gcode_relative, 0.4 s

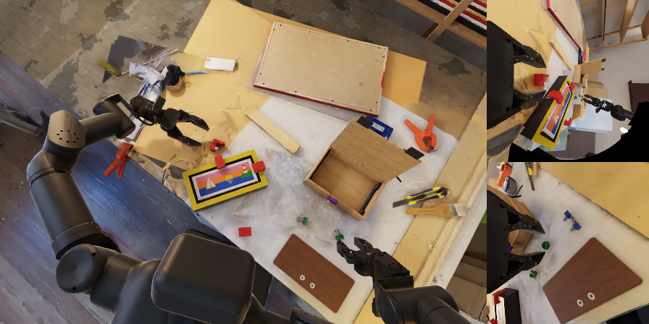R 275 -367 56, 34 18 -92, -47 88 0, 49. L 451 219 65, 0 -94 -33, -100 0 -1, 62. Camera 158 -38 957, 27 9 -96, 36 -93 1

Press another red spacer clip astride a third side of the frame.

T1 G91 G1 X0.0 Y0.0 Z0.0 A0.0 B0.0 C0.0 S48.2
T2 G91 G1 X0.0 Y2.3 Z-1.8 A-3.4 B0.1 C-0.1 S62.6
